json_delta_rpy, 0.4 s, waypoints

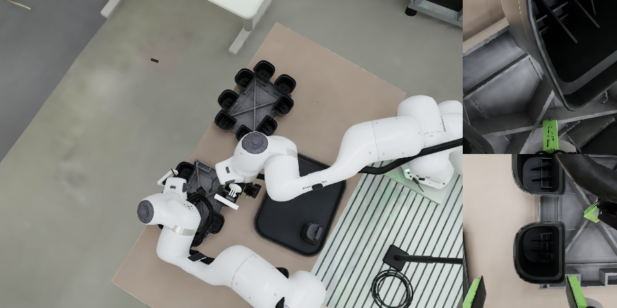R 548 114 140, -1 27 -96, 100 5 0, 76. L 647 188 40, -24 -41 -88, -28 -84 46, 0. Camera 465 289 1528, 11 -19 -97, -86 -51 0

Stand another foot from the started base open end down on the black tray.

{"right": {"position": {"x": 15.2, "y": 16.5, "z": -41.5}, "rotation": {"roll": 0.8, "pitch": 0.3, "yaw": 0.3}}, "left": {"position": {"x": 0.3, "y": 1.3, "z": -12.9}, "rotation": {"roll": 0.4, "pitch": -0.2, "yaw": 0.0}}}
